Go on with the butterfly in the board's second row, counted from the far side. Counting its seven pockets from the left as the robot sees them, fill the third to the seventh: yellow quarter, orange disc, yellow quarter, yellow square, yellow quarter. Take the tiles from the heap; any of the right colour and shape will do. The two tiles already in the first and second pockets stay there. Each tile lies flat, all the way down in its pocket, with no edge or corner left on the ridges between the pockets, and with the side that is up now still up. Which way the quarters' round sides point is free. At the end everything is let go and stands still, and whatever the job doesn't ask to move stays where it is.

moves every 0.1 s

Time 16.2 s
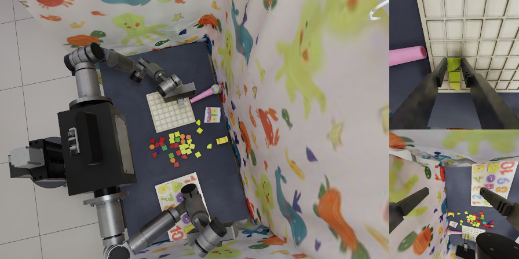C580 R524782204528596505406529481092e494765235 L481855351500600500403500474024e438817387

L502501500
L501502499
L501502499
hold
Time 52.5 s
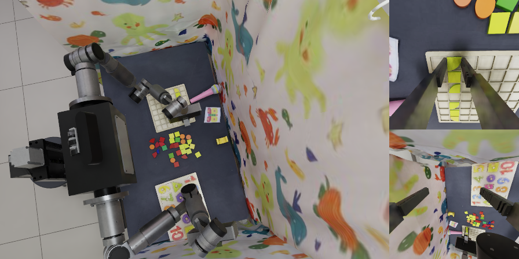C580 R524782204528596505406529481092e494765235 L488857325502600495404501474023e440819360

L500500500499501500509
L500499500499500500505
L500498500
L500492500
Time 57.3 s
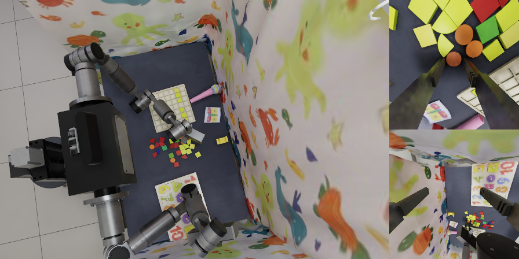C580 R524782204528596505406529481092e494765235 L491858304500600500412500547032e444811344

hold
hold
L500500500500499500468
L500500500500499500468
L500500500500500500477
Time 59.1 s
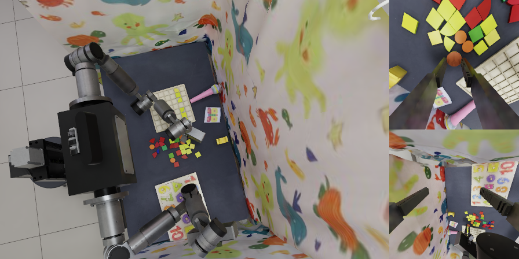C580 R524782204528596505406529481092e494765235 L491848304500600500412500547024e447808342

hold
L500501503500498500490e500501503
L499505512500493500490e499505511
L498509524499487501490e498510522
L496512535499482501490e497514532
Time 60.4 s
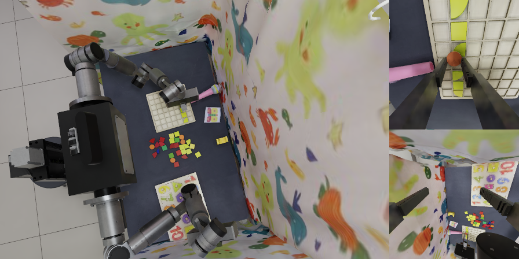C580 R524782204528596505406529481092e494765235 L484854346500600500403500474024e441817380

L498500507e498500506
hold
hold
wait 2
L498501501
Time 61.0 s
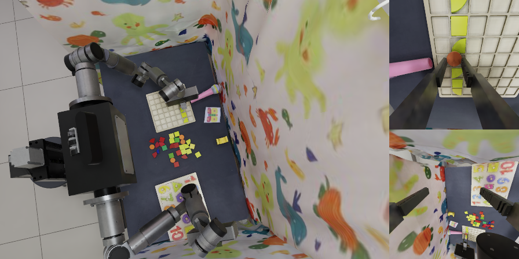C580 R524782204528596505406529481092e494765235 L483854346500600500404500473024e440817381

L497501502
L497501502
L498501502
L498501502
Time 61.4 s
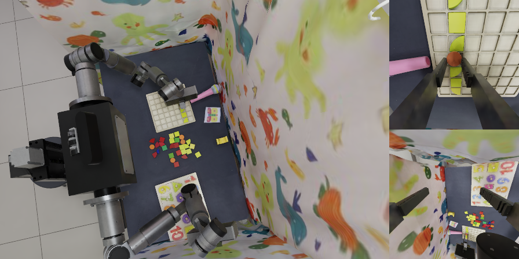C580 R524782204528596505406529481092e494765235 L482854347500600500404500473024e440817382

L498501501
L498500501500501499490
L498500501
L498501502
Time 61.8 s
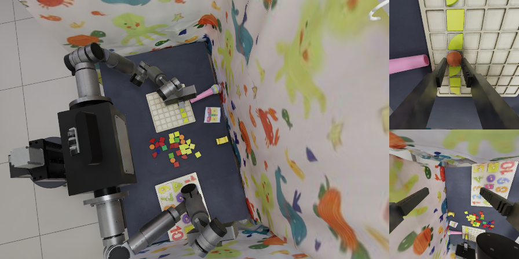C580 R524782204528596505406529481092e494765235 L482854348501600500404501473024e439818383

L498501501
L500501500
L501501500
L502502500
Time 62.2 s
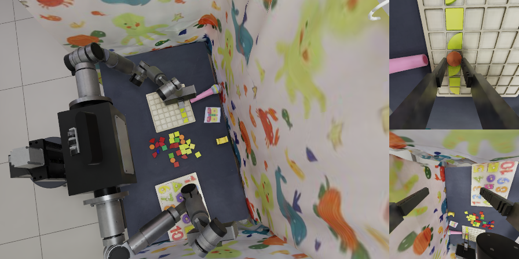C580 R524782204528596505406529481092e494765235 L481855348501600500404501474024e438818383

L502502499
L501502499
hold
hold
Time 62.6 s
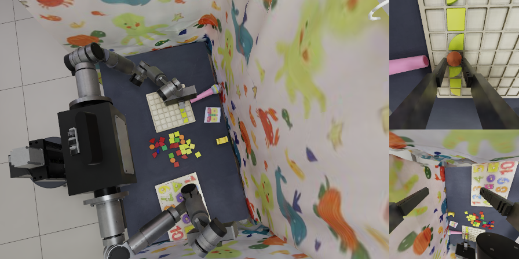C580 R524782204528596505406529481092e494765235 L482856348501600500404501473024e438818383

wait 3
L500501500
L499502501
L499502500
L499502501
L499502501
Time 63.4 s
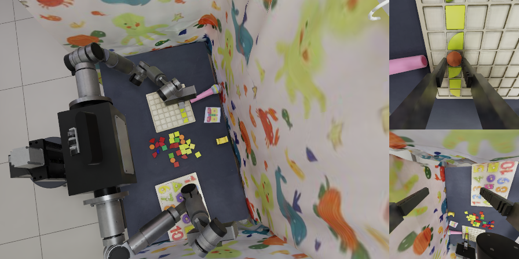C580 R524782204528596505406529481092e494765235 L481856348501600500404501473024e438818383

L499502500
L499502500
hold
hold
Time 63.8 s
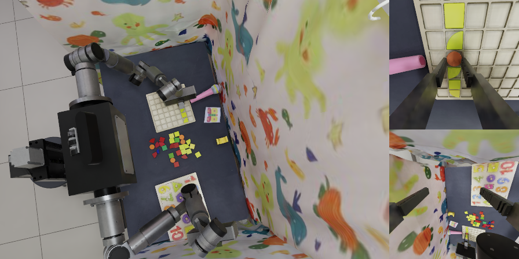C580 R524782204528596505406529481092e494765235 L481857348501600500404501473024e437819383

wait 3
L500499500
L501497499
L501498499
L499500501
hold
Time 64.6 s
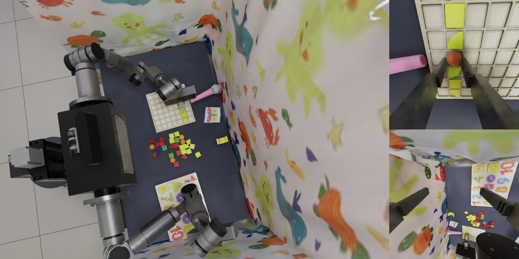C580 R524782204528596505406529481092e494765235 L481857348501600500404501474024e437819383

L499501500
L499502500
hold
hold
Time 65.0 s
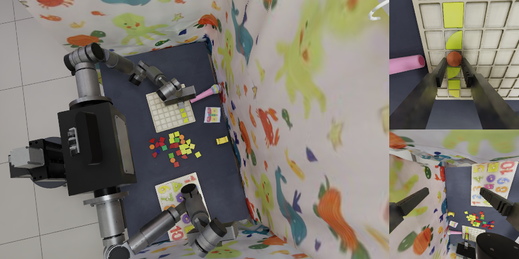C580 R524782204528596505406529481092e494765235 L481857348501600500404501474024e437819383

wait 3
L501498500
L503496499
L501498499
L499501500
L499502501
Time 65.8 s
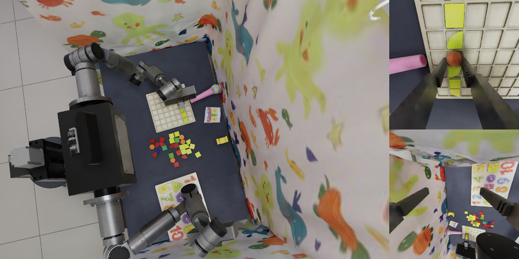C580 R524782204528596505406529481092e494765235 L481857348501600500404501474024e437819383

hold
L499502500
hold
hold
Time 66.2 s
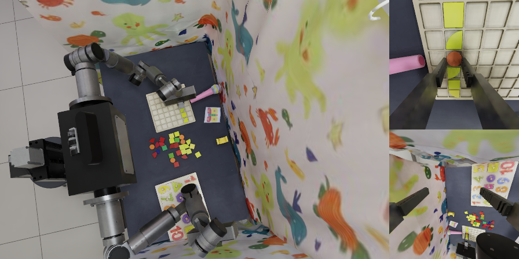C580 R524782204528596505406529481092e494765235 L481857348501600500404501473024e437819383

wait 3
L501498500
L502496499
L501498499
L500501501
hold
L499501500
L499502500
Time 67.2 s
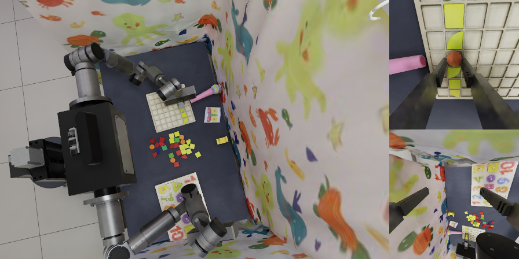C580 R524782204528596505406529481092e494765235 L481857348501600500404501474024e437819383

L499502500
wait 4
L501498500
L502496500
L501498500
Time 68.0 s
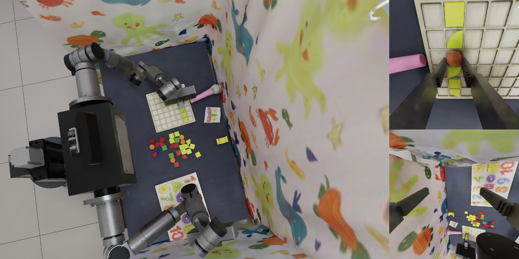C580 R524782204528596505406529481092e494765235 L481857348501600500404501474024e437819384

L500501500
L499501500
L499501500
L499502500
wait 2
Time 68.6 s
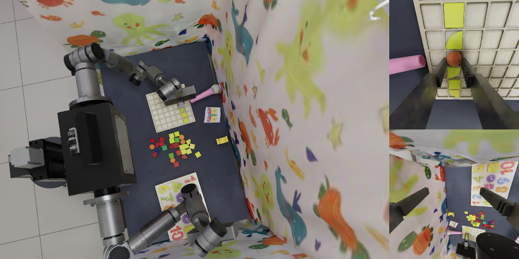C580 R524782204528596505406529481092e494765235 L481857348501600500404501473024e437819383

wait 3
L500500500500500500514
L500500500500500500508
L500499500
L500498500
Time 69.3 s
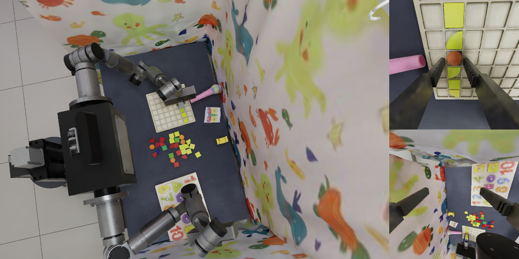C580 R524782204528596505406529481092e494765235 L481857348501600500404501473033e437819383

L500492500
L500487500
L500486500
L500492500
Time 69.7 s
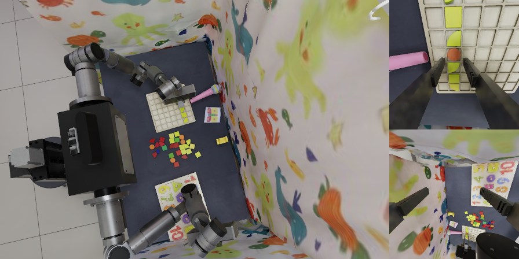C580 R524782204528596505406529481092e494765235 L481853349501600500404501474033e439818383

L500498500
hold
hold
L501501499500500500474
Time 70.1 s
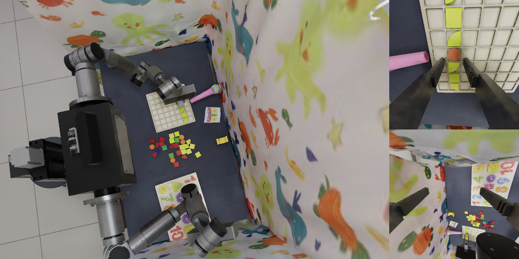C580 R524782204528596505406529481092e494765235 L481853349501600500404501474028e439818382

L501502498500500500474
L501503497500499501483
L501503498
L501503498
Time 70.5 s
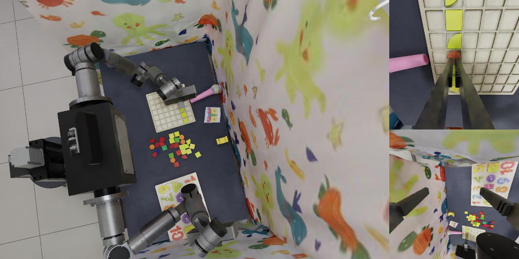C580 R524782204528596505406529481092e494765235 L481854348500600500404500473004e439818382

L500502498
L500502499
L500502500
L500502500
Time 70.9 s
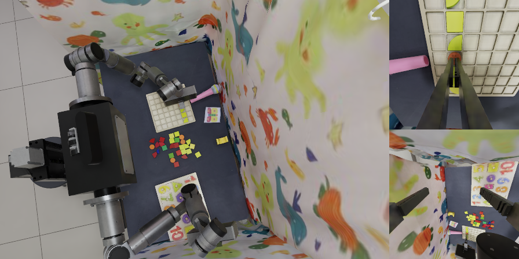C580 R524782204528596505406529481092e494765235 L482854347500600500404500473003e439818382

L500502500
L500503500
L500503500
L500503500
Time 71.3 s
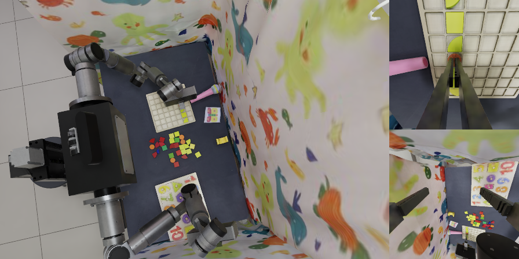C580 R524782204528596505406529481092e494765235 L482855347500600500404500473003e439818382

L500502500
L500502500
L500503500
L499502501
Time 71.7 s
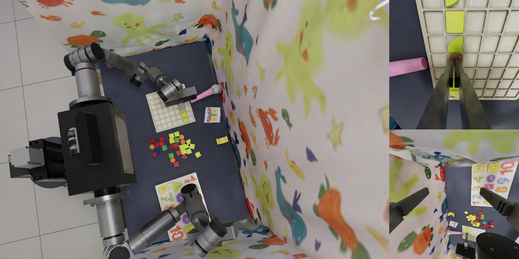C580 R524782204528596505406529481092e494765235 L482856347500600500404500473003e438818382

L499501500
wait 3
L500501500
L500502500
hold
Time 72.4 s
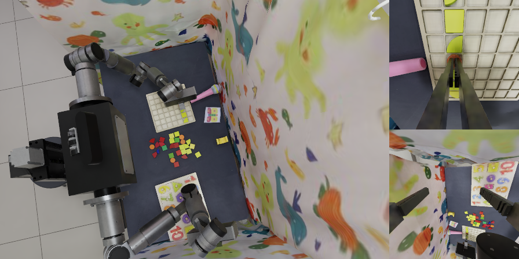C580 R524782204528596505406529481092e494765235 L481857347500600500404500473003e438819382

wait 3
L500499501
L500497500
L500497500
L500497500
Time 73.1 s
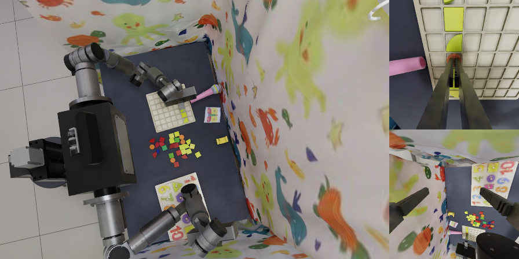C580 R524782204528596505406529481092e494765235 L481857347500600500404500473003e438818382

L500492500500500500533
L501487500500500500533
L501485500500500500524
L500489500500500500510
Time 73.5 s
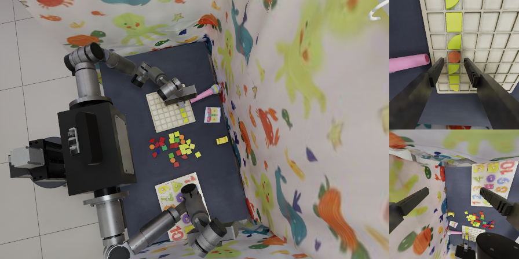C580 R524782204528596505406529481092e494765235 L481852347500600501404500473035e441817381

L500489500500500500529
L500487500500500500529
L501486500500500500519
L501490500500500500506e507493505
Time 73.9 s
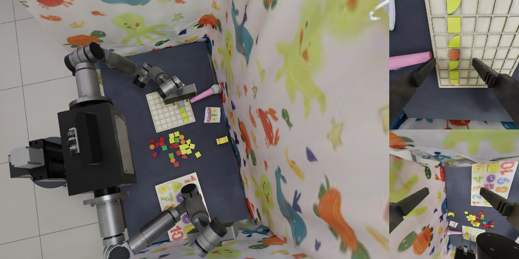C580 R524782204528596505406529481092e494765235 L481847347499600501404500473064e443815379

L500489500499500499528e508492506
L500486501500500499528
L500485500500500500518
L501489500500500500505
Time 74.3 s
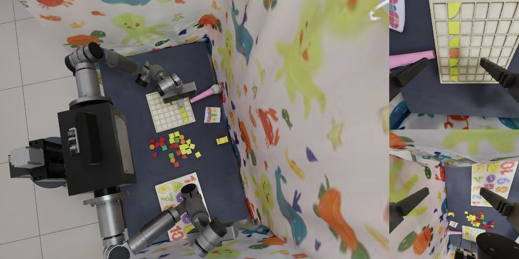C580 R524782204528596505406529481092e494765235 L481842347500600500404500473091e446813380

L501496500e505494506
Le503496507
hold
hold
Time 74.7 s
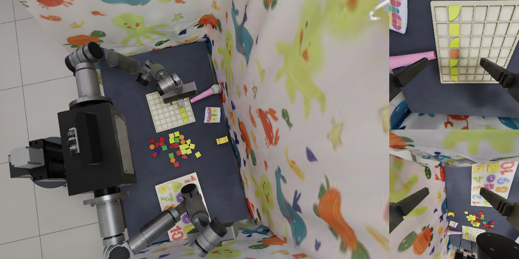C580 R524782204528596505406529481092e494765235 L481841347500600500404500473091e447811381

hold
hold
hold
hold
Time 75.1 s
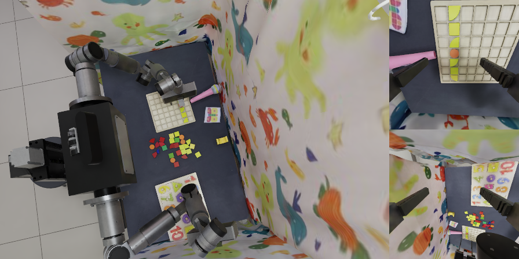C580 R524782204528596505406529481092e494765235 L481841347500600500404500473091e447811381

hold
hold
hold
hold
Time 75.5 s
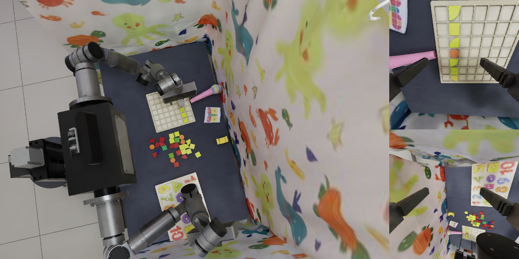C580 R524782204528596505406529481092e494765235 L481841347500600500404500473091e447811381

hold
hold
hold
hold
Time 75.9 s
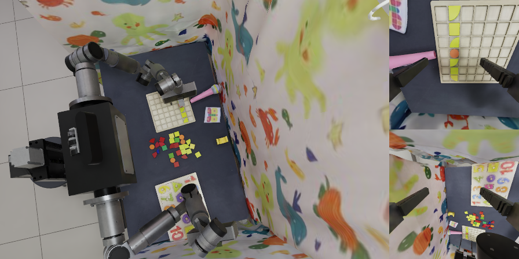C580 R524782204528596505406529481092e494765235 L481841347500600500404500473091e447811381

done
